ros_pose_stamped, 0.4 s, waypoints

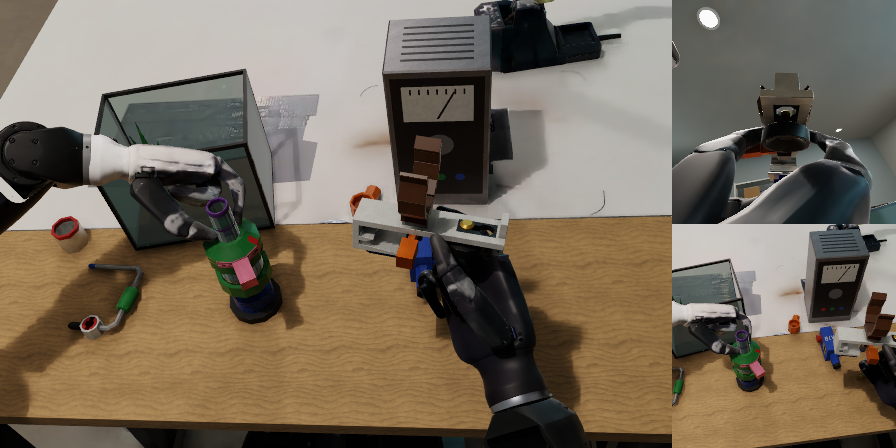R 389 -135 239, 23 45 87, 97 -8 -21, 31, tips -19 74 181, -21 130 190, -26 87 129, -44 91 126, -64 96 121. L 444 104 148, -58 -64 -50, 74 -67 -1, 23, tips 10 97 158, 9 151 162, 19 114 109, 37 109 105, 54 114 103. Camera 12 -189 710, 60 23 -76, 19 -97 -14
right_pose: {position: {x: 0.3891, y: -0.1352, z: 0.2389}, orientation: {x: -0.246, y: -0.084, z: -0.694, w: 0.671}}
right_gripper: {position: 0.0315}
right_thumb: {thumb_x: -0.0188, thumb_y: 0.0739, thumb_z: 0.1808}
right_index: {index_x: -0.0208, index_y: 0.1302, index_z: 0.1897}
right_middle: {middle_x: -0.0263, middle_y: 0.0871, middle_z: 0.1285}
right_ring: {ring_x: -0.0438, ring_y: 0.0908, ring_z: 0.1264}
right_little: {little_x: -0.0645, little_y: 0.0960, little_z: 0.1210}
left_pose: {position: {x: 0.4436, y: 0.1044, z: 0.1484}, orientation: {x: 0.791, y: 0.355, z: -0.457, w: 0.200}}
left_gripper: {position: 0.0227}
left_thumb: {thumb_x: 0.0103, thumb_y: 0.0970, thumb_z: 0.1575}
left_index: {index_x: 0.0094, index_y: 0.1515, index_z: 0.1622}
left_middle: {middle_x: 0.0194, middle_y: 0.1142, middle_z: 0.1093}
left_ring: {ring_x: 0.0365, ring_y: 0.1093, ring_z: 0.1054}
left_little: {little_x: 0.0540, little_y: 0.1136, little_z: 0.1030}

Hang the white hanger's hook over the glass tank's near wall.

right_pose: {position: {x: 0.3699, y: -0.1165, z: 0.2177}, orientation: {x: -0.192, y: 0.029, z: -0.632, w: 0.750}}
right_gripper: {position: 0.0000}
right_index: {index_x: -0.0208, index_y: 0.1301, index_z: 0.1897}
left_pose: {position: {x: 0.4442, y: 0.1045, z: 0.1492}, orientation: {x: 0.791, y: 0.355, z: -0.457, w: 0.200}}
left_gripper: {position: 0.0000}
left_ring: {ring_x: 0.0365, ring_y: 0.1094, ring_z: 0.1052}
